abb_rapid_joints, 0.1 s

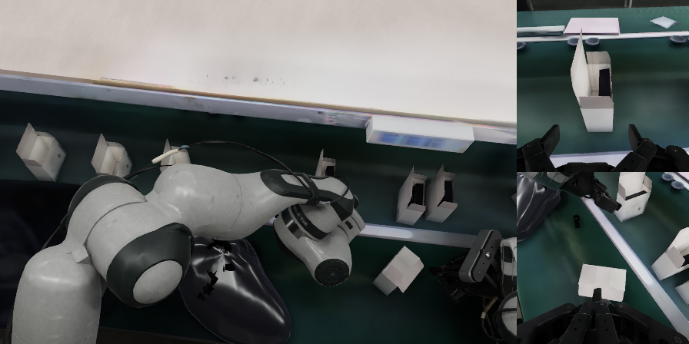R joints 32 -54 -78 -162 -27 138 -75, 352 -403 183, 29 49 -82, 86 -51 0, 0. L joints -17 38 -33 -112 105 134 -125, 538 -148 90, 74 -3 -67, -5 -100 -1, 89. Camera 47 -2 1130, 48 3 -88, 11 -99 2
T_ROB_R: MoveAbsJ [31.6,-54.2,-77.7,-162.1,-27.2,137.9,-74.7], vmax, fine, tool0;
T_ROB_R: g_MoveTo 0.0;
T_ROB_L: MoveAbsJ [-17.0,38.4,-33.2,-111.6,105.4,134.0,-124.9], vmax, fine, tool0;
T_ROB_L: g_MoveTo 89.2;

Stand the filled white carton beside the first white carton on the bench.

T_ROB_R: g_MoveTo 0.4;
T_ROB_L: MoveAbsJ [-17.8,43.9,-31.4,-106.3,107.5,134.9,-124.4], vmax, fine, tool0;
T_ROB_L: g_MoveTo 89.0;
